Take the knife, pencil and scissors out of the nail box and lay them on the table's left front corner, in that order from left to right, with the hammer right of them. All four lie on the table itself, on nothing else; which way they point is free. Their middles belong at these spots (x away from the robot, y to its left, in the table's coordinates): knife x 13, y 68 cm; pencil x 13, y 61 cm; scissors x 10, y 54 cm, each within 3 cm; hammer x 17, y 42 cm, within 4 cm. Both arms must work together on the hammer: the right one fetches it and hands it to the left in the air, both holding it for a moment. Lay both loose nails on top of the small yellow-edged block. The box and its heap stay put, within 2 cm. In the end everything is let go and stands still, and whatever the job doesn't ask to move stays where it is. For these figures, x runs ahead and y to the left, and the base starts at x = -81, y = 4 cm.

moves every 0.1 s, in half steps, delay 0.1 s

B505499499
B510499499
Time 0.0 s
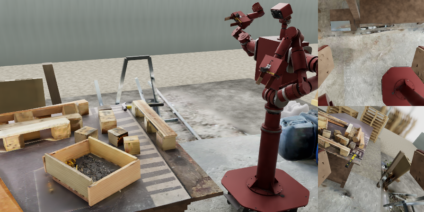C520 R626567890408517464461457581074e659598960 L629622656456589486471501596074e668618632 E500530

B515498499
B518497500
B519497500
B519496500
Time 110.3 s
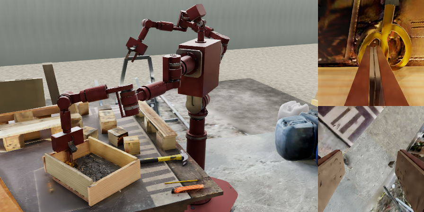C520 R444630844452585478419466548046e543576889 L394698599501600500432500427000e463613609 E500530

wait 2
L500488500
L502476499
L499454498
L501438497
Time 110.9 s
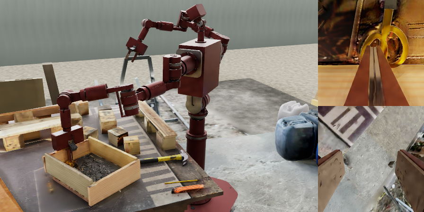C520 R444630844452585478419466548046e543576889 L394693598501600500432501427000e463612609 E500530

L502420499
L502408499
L501402497
L503404496
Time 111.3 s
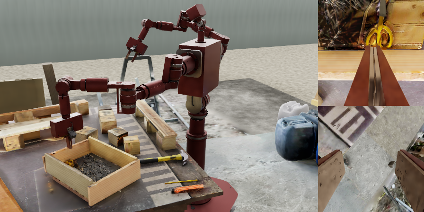C520 R444630844452585478419466548046e543576889 L396675598502600500432501427000e464609608 E500530

L504404498
L504402498
L505402497
L504402495
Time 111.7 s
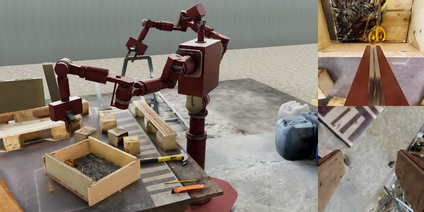C520 R444630844452585478419466548046e543576889 L397654597502600500432501427000e461605610 E500530

L501444497
L498486501
hold
hold
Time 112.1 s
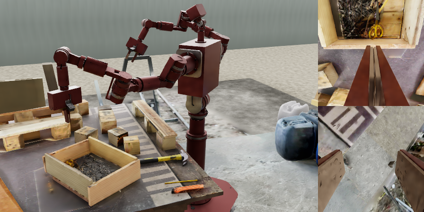C520 R444630844452585478419466548046e543576889 L396647597501600500432500427000e459602612 E500530

hold
L500512500501500502540
L499524498502500504540
L500528496503500501540
L500526496503500501522
L500528496502498504506
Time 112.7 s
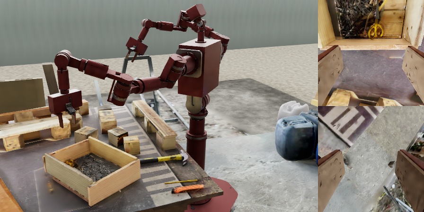C520 R444630844452585478419466548046e543576889 L396652597499600502432501427061e461604610 E500530

L500530496
L500530496501500502500
L500528496504500503500
L500528496
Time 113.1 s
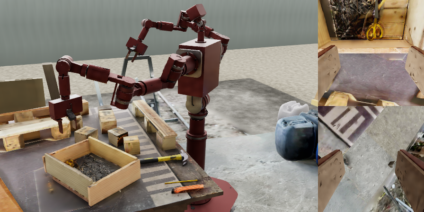C520 R444630844452585478419466548046e543576889 L396658596497600503432500426062e464607608 E500530

L500524496
L501524497502500504500
L499528498
L500530496504500503500
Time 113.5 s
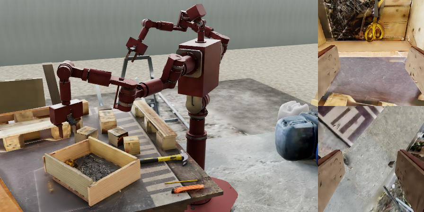C520 R444630844452585478419466548046e543576889 L396663595495600505432500426062e466609607 E500530

L500528496
L500528496501498502500
L500528496502498504500
L500528496
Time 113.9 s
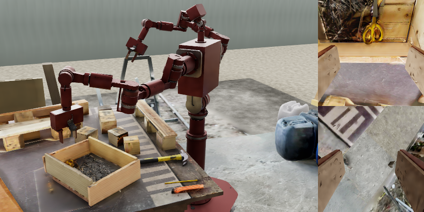C520 R444630844452585478419466548046e543576889 L395669594493600506433500426062e468610605 E500530

L501520497
L500520500
L498526501503500501500
L497530499
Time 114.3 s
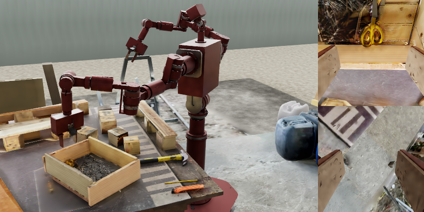C520 R444630844452585478419466548046e543576889 L395674594492599507433500426062e470611604 E500530

L497528499
L498528501501500502500
L496528502
L496526502
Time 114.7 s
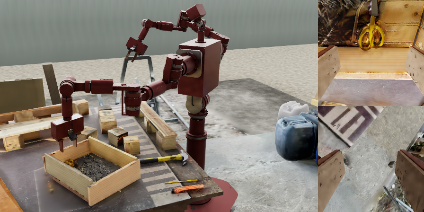C520 R444630844452585478419466548046e543576889 L394680594491599508433500426062e470612604 E500530

L497528504
L497526504
L496522502
L496522502
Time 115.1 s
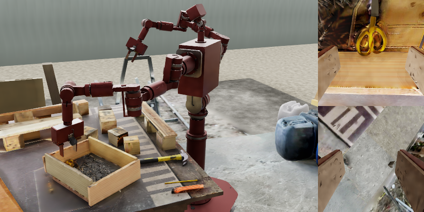C520 R444630844452585478419466548046e543576889 L394685594491599508433500426062e470612604 E500530

L497520504
L499518503
L497516504
L496514502
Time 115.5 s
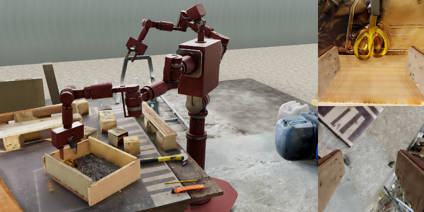C520 R444630844452585478419466548046e543576889 L394689595491599508433500426062e469612604 E500530

L498512501
L499512503
L499512503
L498510501
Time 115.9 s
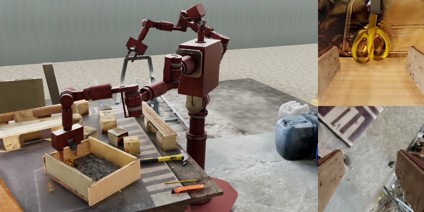C520 R444630844452585478419466548046e543576889 L393692595491599508433500425062e469612605 E500530

L498506501
L498506501
L500508500
L500508500
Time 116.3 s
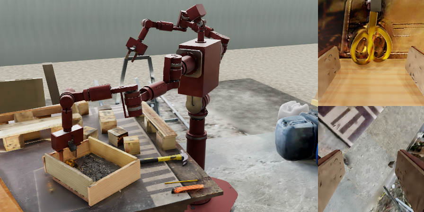C520 R444630844452585478419466548046e543576889 L393693595491599508433500426062e468613605 E500530

L499506503
L499504503
L500504500
L500506500
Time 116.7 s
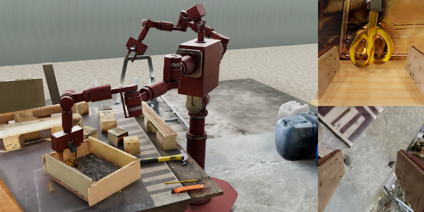C520 R444630844452585478419466548046e543576889 L393694595491599508433500426062e468613605 E500530

L498506501
L498504501
L500504500
L500504500
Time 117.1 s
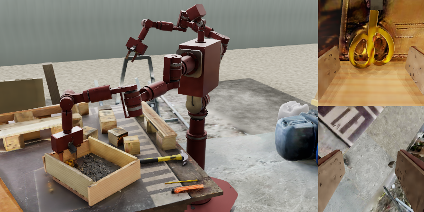C520 R444630844452585478419466548046e543576889 L393695596491599508433500426062e468613606 E500530

L498504501
L498506501
L501506502
L501504502
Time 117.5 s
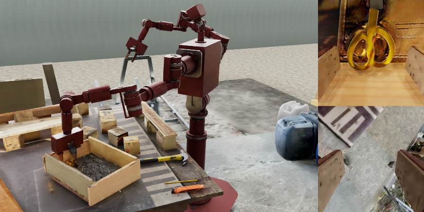C520 R444630844452585478419466548046e543576889 L392696596491599508433500426062e467613606 E500530

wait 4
L498502501
hold
L499504503
L499504503
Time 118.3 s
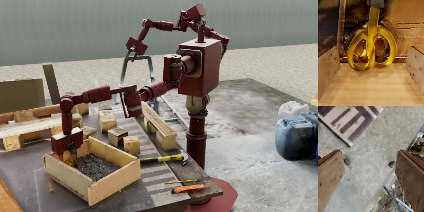C520 R444630844452585478419466548046e543576889 L392697596491599508433500426062e467613606 E500530

L499504503
L499502503
L498504501
L498506501
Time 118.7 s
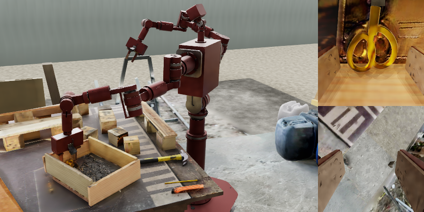C520 R444630844452585478419466548046e543576889 L392697596491599508433500426062e467613606 E500530

L500506500
L500504500
L500504500
L500506500
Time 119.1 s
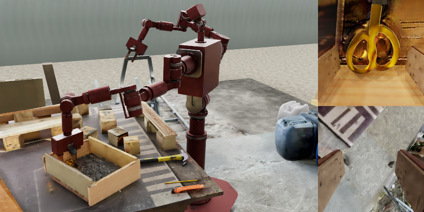C520 R444630844452585478419466548046e543576889 L392698596491599508433500426062e467613606 E500530

L500506500
L500506500
L500504500
L498504501
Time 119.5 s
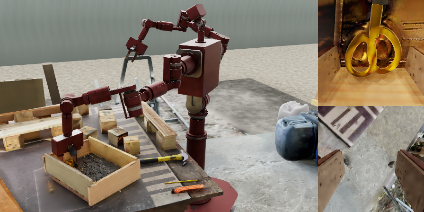C520 R444630844452585478419466548046e543576889 L392699596491599508433500426062e467613606 E500530

L498504501
L500504500
L500504500
L500504500
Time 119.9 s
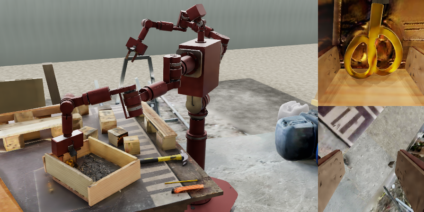C520 R444630844452585478419466548046e543576889 L392700597491599508433500426062e466613606 E500530

L500504500
L500504500
L500504500
L500504500
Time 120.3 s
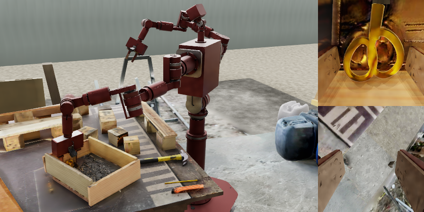C520 R444630844452585478419466548046e543576889 L392700596491599508433500426062e466613607 E500530

L498504501
L499504498
L500504500
L500504500
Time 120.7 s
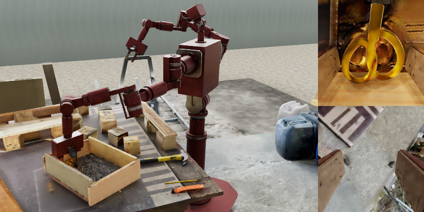C520 R444630844452585478419466548046e543576889 L392701596491599508433500426062e466614607 E500530

L500504500
L500500500
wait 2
L500498500
L500496500
hold
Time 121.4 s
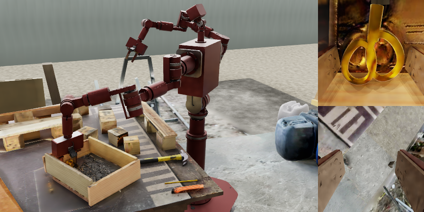C520 R444630843452585478419466548046e543576889 L392701596491599508433500426062e466614607 E500530

hold
L500500500500500500460
L500500500500500500460
L500500500500500500460
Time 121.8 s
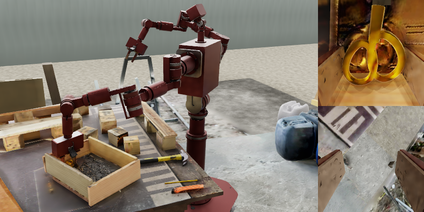C520 R444630843452585478419466548046e543576889 L392701596491599508433500426050e466614607 E500530

L500500500500500500460
L500500500500500500460
L500488500
L502476499
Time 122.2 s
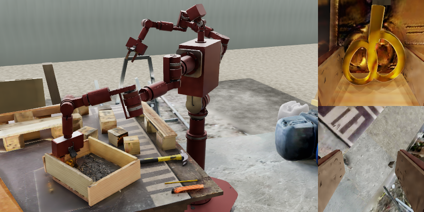C520 R444630843452585478419466548046e543576889 L392700597491599508433500426050e467613606 E500530

L502454499
L504436498
L504418495
L506406494
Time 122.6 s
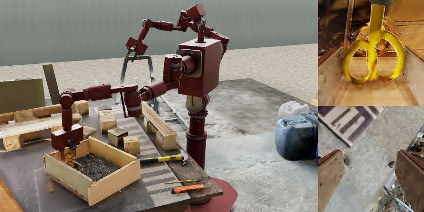C520 R444630844452585478419466548046e543576889 L393687596492599508433500426050e468612605 E500530

L508402494
L507400492
L509402491
L510400493
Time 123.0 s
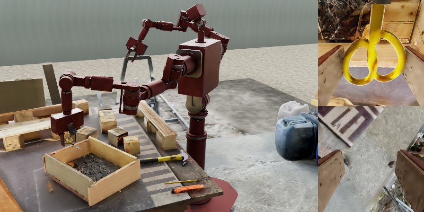C520 R444630843452585478419466548046e543576889 L396667594492599508433500426050e468610605 E500530

L511400492
L511400492
L504442495
L500482500
